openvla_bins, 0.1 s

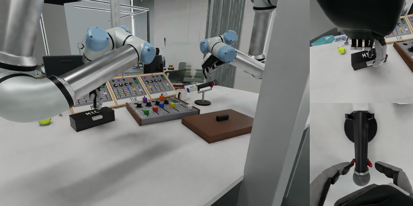R 399 -184 1236, 20 92 34, -18 -30 94, 46, tips 29 101 208, 30 160 208, 11 102 144, -14 105 142, -31 108 141. L -290 23 833, 12 98 18, -66 -6 75, 42, tips -30 94 213, -33 149 214, -14 98 148, 10 103 143, 26 109 141. Camera 398, 0 -95 -31

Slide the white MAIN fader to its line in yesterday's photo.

147 101 132 128 128 128 145 128 128 128 128 128 128 128 128 128 128 128 128 128 128 128 128 128 128 128 128 128 127 128 128 128 128 128 128 128 128 128 128 128 128 128 128 128
